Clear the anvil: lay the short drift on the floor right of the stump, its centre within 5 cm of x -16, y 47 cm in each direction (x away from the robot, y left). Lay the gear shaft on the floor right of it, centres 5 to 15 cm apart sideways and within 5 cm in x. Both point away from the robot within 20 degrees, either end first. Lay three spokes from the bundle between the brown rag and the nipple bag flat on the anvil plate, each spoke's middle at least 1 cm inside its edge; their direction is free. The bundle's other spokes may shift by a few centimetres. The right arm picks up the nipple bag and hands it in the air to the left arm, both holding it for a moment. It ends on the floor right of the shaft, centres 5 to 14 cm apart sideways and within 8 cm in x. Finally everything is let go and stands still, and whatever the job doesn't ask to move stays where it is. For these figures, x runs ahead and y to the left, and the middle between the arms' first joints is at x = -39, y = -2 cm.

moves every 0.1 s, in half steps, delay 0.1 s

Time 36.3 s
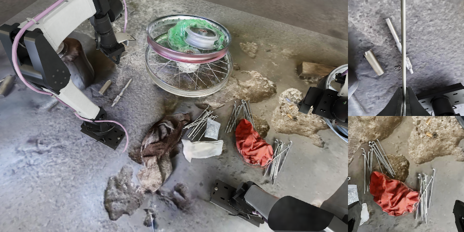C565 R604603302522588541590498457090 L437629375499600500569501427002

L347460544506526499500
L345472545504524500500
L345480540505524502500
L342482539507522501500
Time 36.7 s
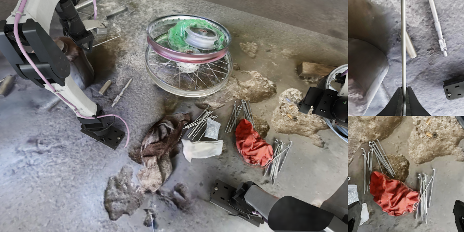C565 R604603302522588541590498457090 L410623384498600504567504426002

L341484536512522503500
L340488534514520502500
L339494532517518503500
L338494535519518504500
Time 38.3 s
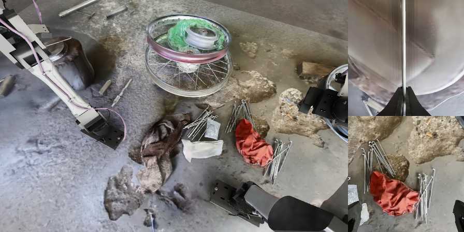C565 R604603302522588541590498457090 L349635395495599511560511421002

L500510509512502497500
L500510509509502496500
L500508509509502496500
L500510509509502496500
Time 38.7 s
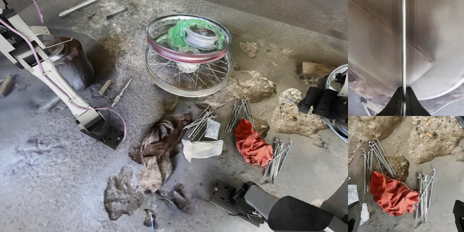C565 R604603302522588541590498457090 L349636395495599511560512421002

L500508509509502496500
L500510509509502496500
L499508507509502496500
L500508509509502496500
L500510509509502496514
L500510509509502496509
L501510506508502494505
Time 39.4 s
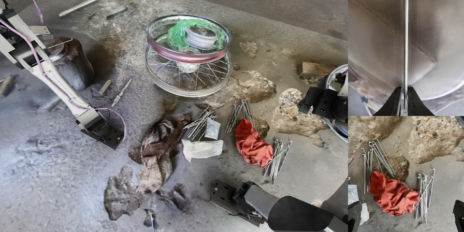C565 R604603302522588541590498457090 L348636395494599513560514421009

L504510500506502493500
L504510500506502493500
L504510500506502493500
L504510500506502493500
L504490500506502493500
L504472500506502493500
L530450498506502493500
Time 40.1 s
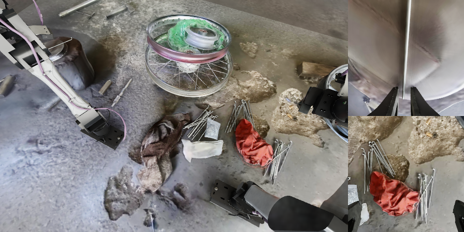C565 R604603302522588541590498457090 L348635396494599513560514421011

L558436492506502493500
L616452479505502491500
L659458473507502495500
L688458469510500498500
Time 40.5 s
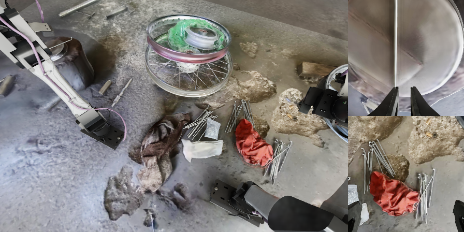C565 R604603302522588541590498457090 L356632394497599510559510420011

L678458478515496504500
L665474477514490502500
L661492472511486500500
L660502466508480499500
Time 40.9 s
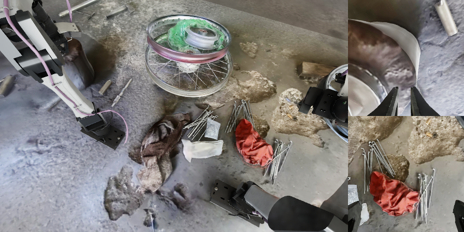C565 R604603302522588541590498457090 L388628388497599510556510417011

L659504460505476498500
L657506454503470497500
L655510449502466495500
L653520441499462494500
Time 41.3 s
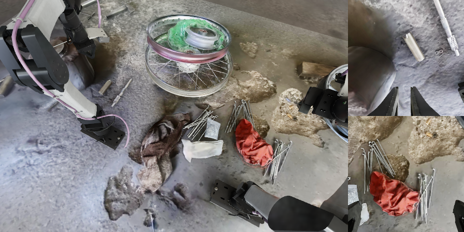C565 R604603302522588541590498457090 L416630382496600509557509419011

L651524435497458493500
L647528428496456491500
L646528424495454489500
L643532417496458486500
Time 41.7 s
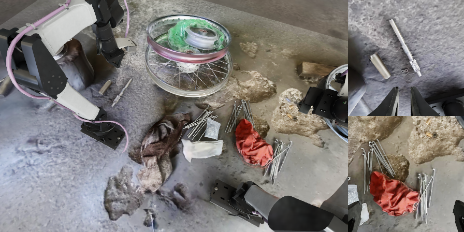C565 R604603302522588541590498457090 L442635372496600504564506424011

L644532416497460484500
L645538412496462480500
L646540409493464479500
L643544404492468477500
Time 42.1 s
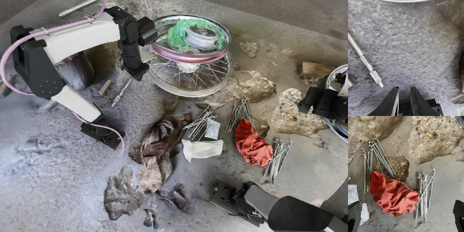C565 R604603302522588541590498457090 L465640357498600503571503430011

L643544399494472476500
L639544394496476476500
L641542394495478474500
L638542393495480474500
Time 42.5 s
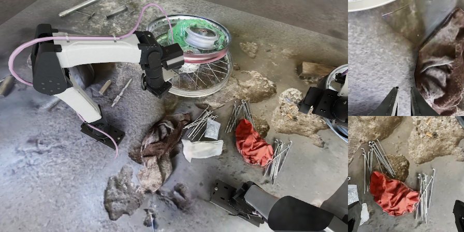C565 R604603302522588541590498457090 L487647340505600502574498433011

L641542394495482474500
L643538397495482474500
L645532403495484474500
L617538424496486480500
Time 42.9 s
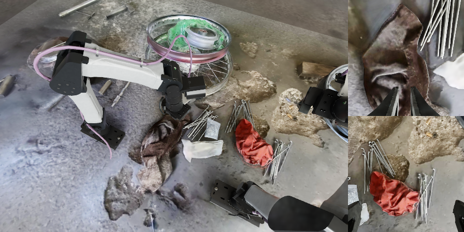C565 R604603302522588541590498457090 L505656321510600501576493435011

L589550443498488490500
L551562471499488503500
L531570486500490511500
L517558495500494509500
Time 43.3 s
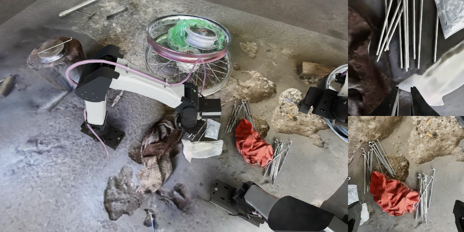C565 R604603302522588541590498457090 L517667312509600500578493438011

L512544497501496506500
L513516499
L514500498
L514494498
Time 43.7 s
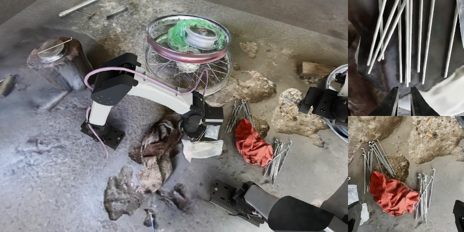C565 R604603302522588541590498457090 L517675311503600501580498440011

L513494499
L511494500
L509494500
L509494500
L509494500
L509494500
L509494500
L509494500
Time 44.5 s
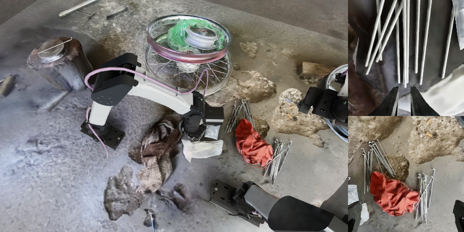C565 R604603302522588541590498457090 L518675311503600501580498440011

L506494499
L504494500
L504496500
L504496500
L504496500
L504494500
L503496501
L503496501
L502496499
L502496499
L502496499
L503496501
L502496499
L502496499
L499502498500500500500
L498506496499500503500
L498506496
L497512497
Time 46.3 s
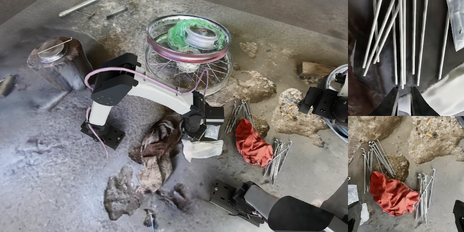C565 R604603302522588541590498457090 L519675311505600501580497440011

L492518497501500506500
L492520497499500507500
L489524496500500509500
L490522498500500509500
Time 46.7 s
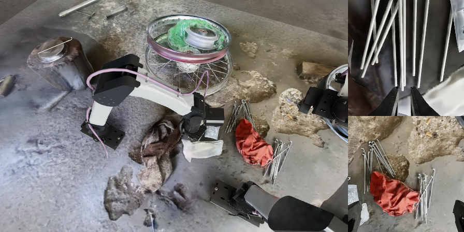C565 R604603302522588541590498457090 L518676311503600501580498440011

L490520498499500507500
L490518498499500507500
L488520499499500507500
L488520499500500509500
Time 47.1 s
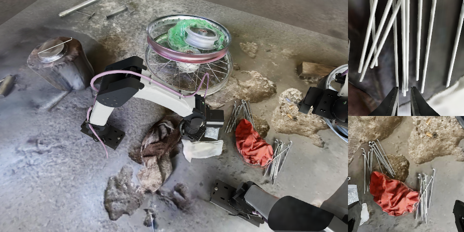C565 R604603302522588541590498457090 L518679311501600501580500440011

L487522499500500509500
L487524499500500509500
L487524499500500509500
L500500500500500500500
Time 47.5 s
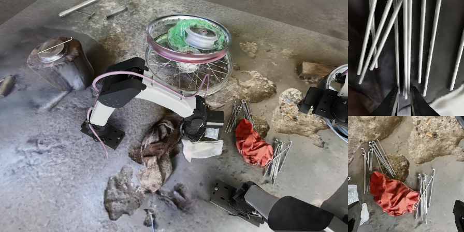C565 R604603302522588541590498457090 L517680311499600501580501440011

hold
hold
hold
L500502500500500500495
L500502500500500500495
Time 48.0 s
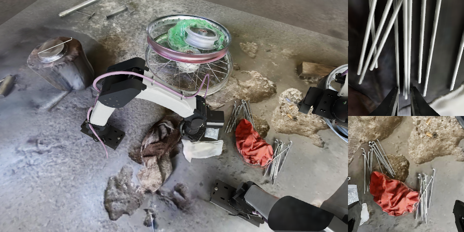C565 R604603302522588541590498457090 L517680311499600501580502440010

L499502498500500500495
hold
L496502500
L496502500
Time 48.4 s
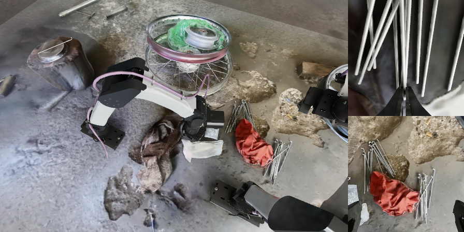C565 R604603302522588541590498457090 L518680311500600501580501440002

L496502500
L496488500
L496474500
L495450502
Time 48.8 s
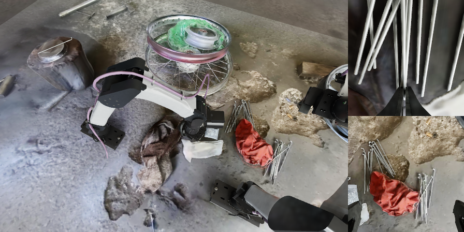C565 R604603302522588541590498457090 L518679311500600501580501440002

L493430503
L483392510
L472358517
L440352546499506498500
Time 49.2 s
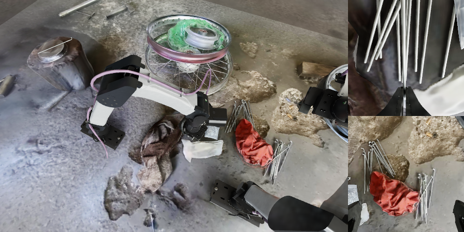C565 R604603302522588541590498457090 L518672311499600501580502440002

L412364572500512500500
L375398604501516506500
L355428617500522511500
L350446615499528512500
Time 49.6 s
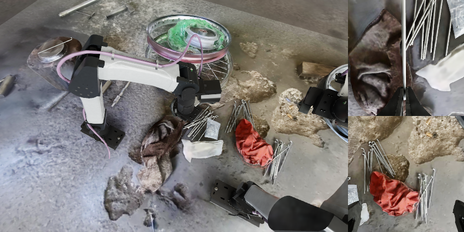C565 R604603302522588541590498457090 L508651322504600502579498439002

L353448613498532510500
L358444609498534505500
L357446603498534505500
L353448594498534505500
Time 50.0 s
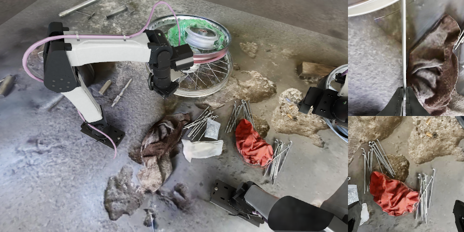C565 R604603302522588541590498457090 L488643343502600502575500434002

L350452586496536506500
L347454579496534506500
L344454573495534504500
L346452566498532501500
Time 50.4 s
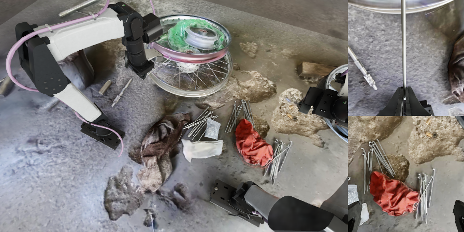C565 R604603302522588541590498457090 L465636361501600501571500429002

L349446565501532497500
L349448554504530498500
L349448549504528498500
L347456544504526500500
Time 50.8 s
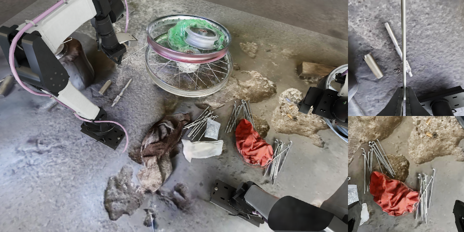C565 R604603302522588541590498457090 L439629375500600503568502427002

L347462544504526500500
L346476542502524504500
L346482542502524504500
L346486542503522503500
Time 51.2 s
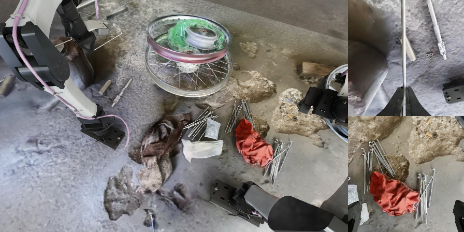C565 R604603302522588541590498457090 L412623384498600507567506426002

L343486541506520504500
L344492539509520505500
L343496537509518505500
L342500539511518506500
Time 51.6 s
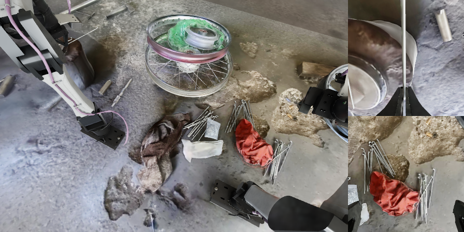C565 R604603302522588541590498457090 L384621391495599509565510425002

L340502543514516507500
L351506540516516506500
L361506538518514505500
L402522530513514501500
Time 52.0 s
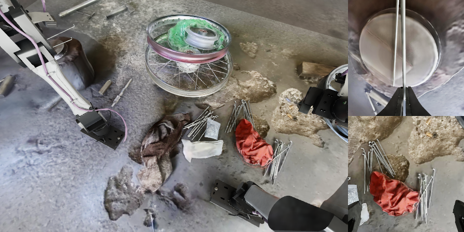C565 R604603302522588541590498457090 L356622396489598514563518424002

L436538524509512496500
L476546515504512489500
L493544514504510489500
L500542511501508488500
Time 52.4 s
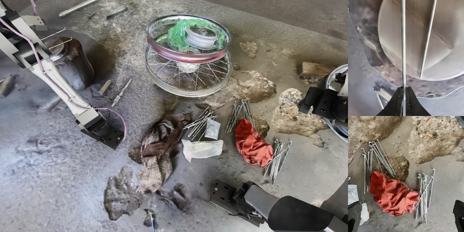C565 R604603302522588541590498457090 L345627399488598516560520423002

L502542505499504487500
L501538506499504487500
L502542504499502487500
L503544503499502487500
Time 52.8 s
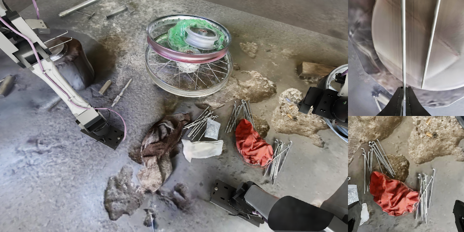C565 R604603302522588541590498457090 L345632399491599514559517421002

L505542502501502488500
L503530503502502490500
L503520503505502491500
L502512504506502493500
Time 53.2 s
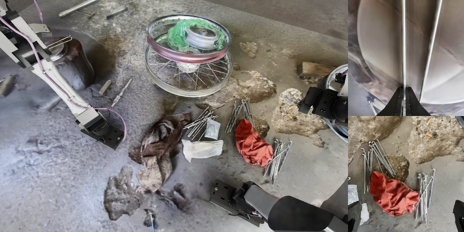C565 R604603302522588541590498457090 L345636399493599512560514421002

L502512504506502493500
L502512504506502493500
L502512504506502493500
L502512504506502493500
L502512504506502493500
L503512503504502494500
L503512503504502494500
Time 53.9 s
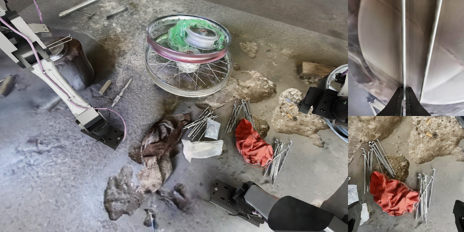C565 R604603302522588541590498457090 L345636399493599513560514421002

L503512503504502494500
L503512503502502495508
L503512503502502495508
L503512503501502493506
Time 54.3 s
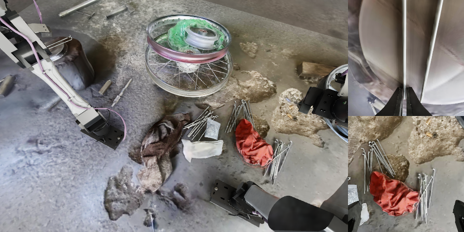C565 R604603302522588541590498457090 L345636400493599514560515421006

L506514499499502492500
L506512499499502492500
L506512499499502492500
L506494499499502494500
L506474499501502493500
L530454493501502493500
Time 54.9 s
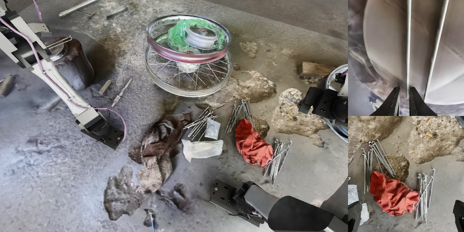C565 R604603302522588541590498457090 L344636400493599514560516421009

L557440486501502493500
L611456470499502492500
L656458461501500493500
L685458457
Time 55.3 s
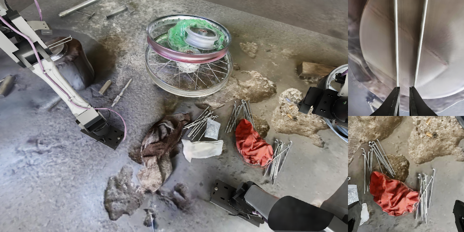C565 R604603302522588541590498457090 L352633397496599511560511420009

L674456469511498504500
L662470470511492504500
L656486466508488503500
L656496461504484500500
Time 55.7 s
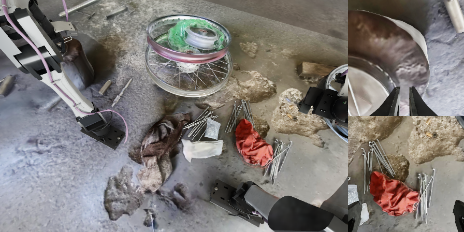C565 R604603302522588541590498457090 L383629391497599511556511418009

L654498458503482501500
L654502452500478500500
L651506446499474498500
L649514441496470495500
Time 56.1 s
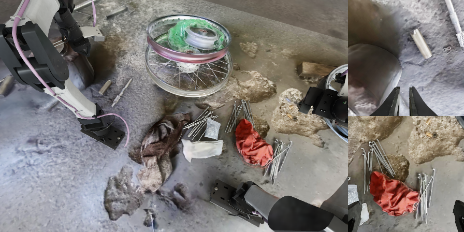C565 R604603302522588541590498457090 L410630384497599510556510418009

L647518437494466496500
L645522433493462494500
L645524431493462494500
L642524430492460492500
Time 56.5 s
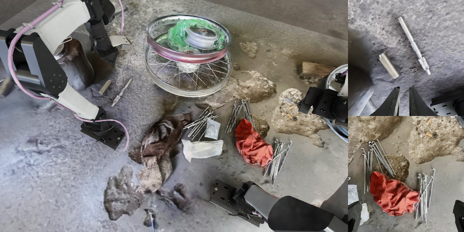C565 R604603302522588541590498457090 L437634375497600506561506421009

L646524435496462491500
L650530438495464489500
L652538439492468488500
L656540442492470488500
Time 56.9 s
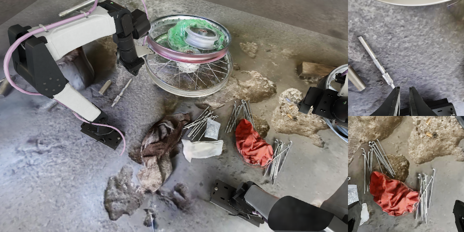C565 R604603302522588541590498457090 L461638364499600504567503426009

L659536445496472486500
L665530447499476483500
L669522451502478479500
L670522453502480479500
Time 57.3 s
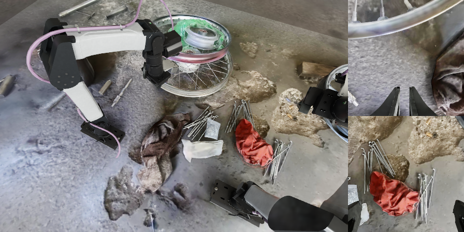C565 R604603302522588541590498457090 L486647354502600501571500430009

L671524452502484479500
L671526451501486482500
L670526449501488482500
L662528450500488485500
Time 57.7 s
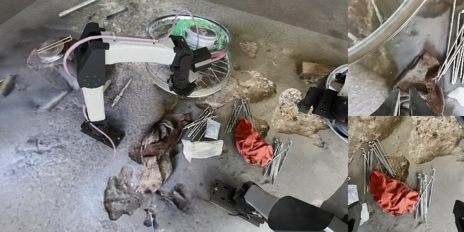C565 R604603302522588541590498457090 L512653345508600502573496432009

L651532451501490487500
L614544460499490494500
L580556469499492503500
L541570480497492512500
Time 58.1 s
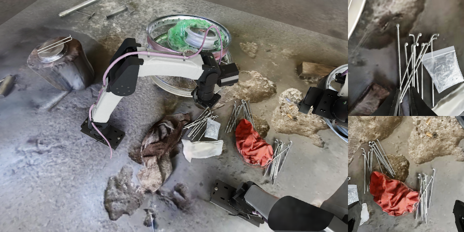C565 R604603302522588541590498457090 L535660337514599503574491433009

L520576487497494517500
L502566490497496517500
L496550491498498516500
L497522493500498509500
